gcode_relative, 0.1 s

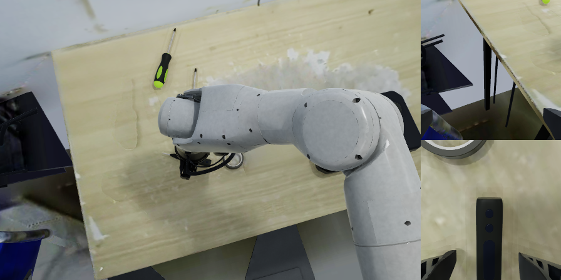R 428 -6 24, 0 0 -100, -89 46 0, 45. L 251 397 151, 74 -33 -58, -39 -92 2, 80. Camera 162 16 962, 30 -8 -95, -25 -97 0

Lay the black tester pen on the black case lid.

T1 G91 G1 X-1.3 Y-0.5 Z-2.7 A0.1 B0.2 C-0.1 S43.9
